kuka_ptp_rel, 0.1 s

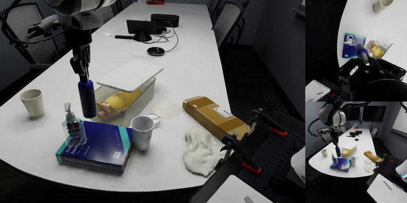R joints 41 40 -22 -89 16 126 146, 649 277 283, 1 0 -100, 73 -68 1, 24. Camera 79 543 610, 57 -59 -57, -70 -72 5

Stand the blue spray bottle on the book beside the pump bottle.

PTP_REL {A1 0.03, A2 0.94, A3 0.00, A4 -0.07, A5 0.34, A6 0.91, A7 -0.31}
GRIP(0.0)
